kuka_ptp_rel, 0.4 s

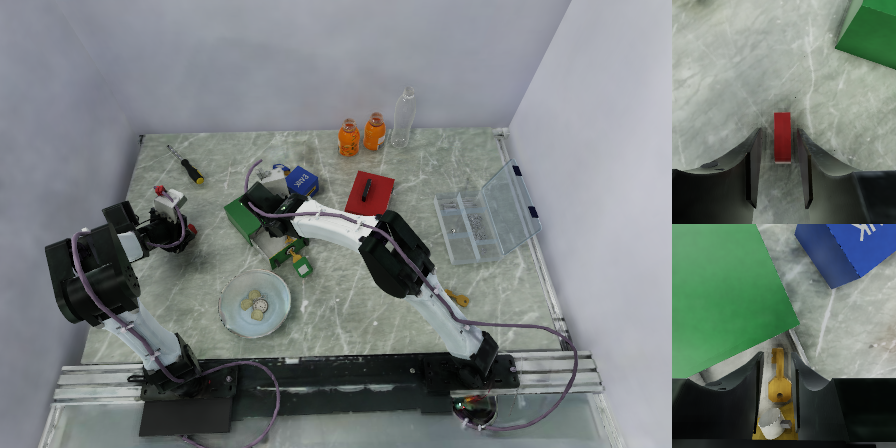R joints 54 138 113 -33 28 30, 380 113 48, 66 10 -75, 24 -97 9, 23. L joints 24 101 42 8 41 39, 374 371 31, 72 -40 -56, -49 -87 -1, 32. Camera -175 -1 952, 52 -2 -85, -3 -100 0

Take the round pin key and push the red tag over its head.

R: PTP_REL {A1 0.00, A2 0.29, A3 0.22, A4 -0.28, A5 0.10, A6 0.22}
R: GRIP(22.5)
L: PTP_REL {A1 0.00, A2 -0.02, A3 -0.18, A4 0.21, A5 0.04, A6 -0.09}
